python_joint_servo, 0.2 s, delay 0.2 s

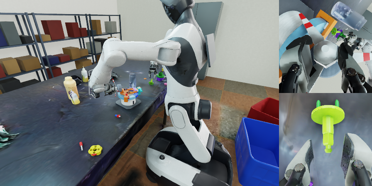R joints 23 -50 -79 -66 -67 -35 -47, 391 -365 76, -14 45 -88, 96 29 0, 40. L joints -16 -40 57 -80 -100 -10 -42, 459 221 159, 26 -78 -57, 55 -37 75, 34. Camera -279 985 684, 46 -75 -47, -85 -53 0
right.servo_j([0.408, -0.865, -1.383, -1.160, -1.164, -0.615, -0.817])
right.gripper.move(0.040)
left.servo_j([-0.283, -0.695, 0.991, -1.396, -1.747, -0.171, -0.738])
left.gripper.move(0.034)

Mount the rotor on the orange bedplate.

left.servo_j([-0.293, -0.689, 0.996, -1.434, -1.739, -0.172, -0.708])
left.gripper.move(0.000)
